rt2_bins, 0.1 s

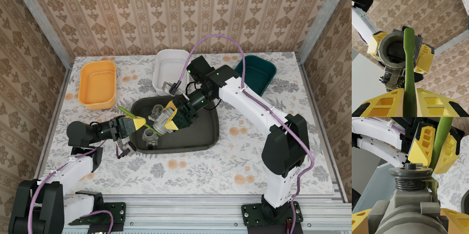R 222 42 287, -47 83 -28, 77 24 -59, 59. L 229 122 271, 19 -97 12, 61 3 -79, 12. Camera -154 -19 956, 50 4 -86, 1 -100 -5

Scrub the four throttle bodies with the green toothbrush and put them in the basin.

0 128 128 128 128 128 128 207 123 127 133 127 122 126 255
